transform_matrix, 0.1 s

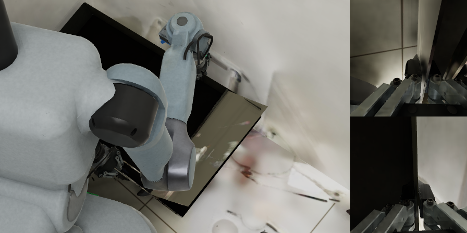R 494 -249 184, 26 -16 -95, 87 -38 30, 5. L 161 -111 87, 6 -52 -85, 87 -38 30, 4. Camera -420 -401 1423, 52 14 -84, 26 -97 0
right matrix: 0.412 0.873 0.261 0.494 0.910 -0.382 -0.158 -0.249 -0.038 0.303 -0.952 0.184; gripper: 0.005
left matrix: 0.481 0.875 0.062 0.161 0.765 -0.384 -0.517 -0.111 -0.428 0.296 -0.854 0.087; gripper: 0.004

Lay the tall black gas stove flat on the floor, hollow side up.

right matrix: 0.407 0.898 0.167 0.488 0.912 -0.389 -0.133 -0.245 -0.054 0.206 -0.977 0.149; gripper: 0.000
left matrix: 0.440 0.898 -0.013 0.149 0.771 -0.385 -0.507 -0.110 -0.460 0.214 -0.862 0.086; gripper: 0.000
